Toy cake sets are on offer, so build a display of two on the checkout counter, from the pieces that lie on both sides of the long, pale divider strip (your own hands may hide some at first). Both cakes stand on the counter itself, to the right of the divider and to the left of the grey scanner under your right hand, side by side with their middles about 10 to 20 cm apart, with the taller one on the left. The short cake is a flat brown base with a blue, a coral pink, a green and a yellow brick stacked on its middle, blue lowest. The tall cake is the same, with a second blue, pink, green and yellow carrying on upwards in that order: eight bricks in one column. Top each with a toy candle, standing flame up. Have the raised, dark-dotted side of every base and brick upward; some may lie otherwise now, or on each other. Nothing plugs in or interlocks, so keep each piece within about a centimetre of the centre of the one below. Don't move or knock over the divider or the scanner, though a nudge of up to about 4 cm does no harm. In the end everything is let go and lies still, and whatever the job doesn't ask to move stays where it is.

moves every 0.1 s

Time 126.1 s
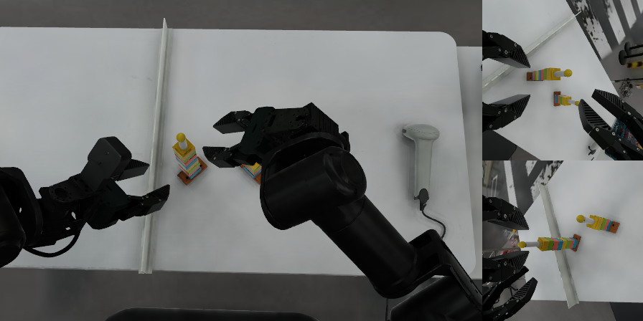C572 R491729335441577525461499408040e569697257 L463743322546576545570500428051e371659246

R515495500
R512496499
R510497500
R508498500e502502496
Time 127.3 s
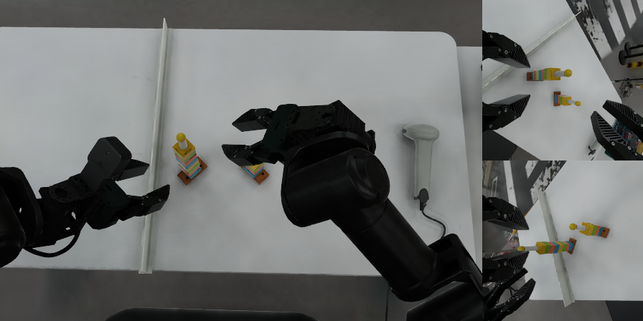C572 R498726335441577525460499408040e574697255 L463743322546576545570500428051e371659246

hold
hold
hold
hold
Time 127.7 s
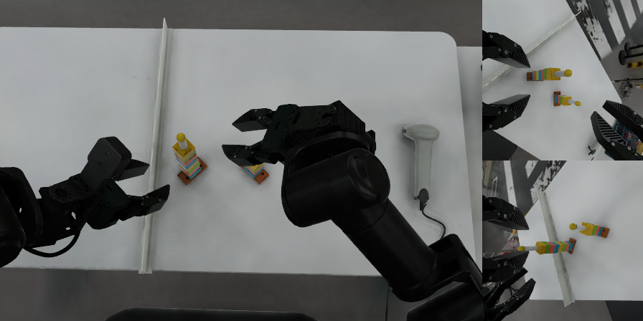C572 R498726335441577525460499408040e574697255 L463743322546576545570500428051e371659246

hold
hold
hold
hold
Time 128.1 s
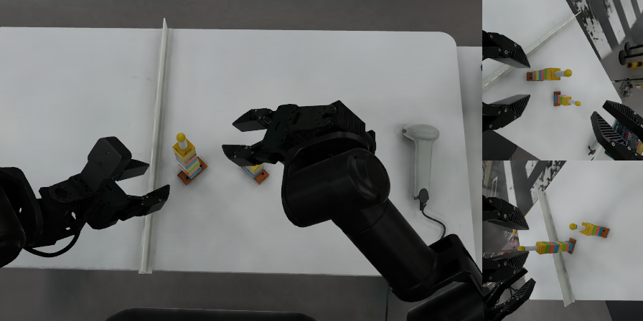C572 R498726335441577525460499408040e574697255 L463743322546576545570500428051e371659246

done
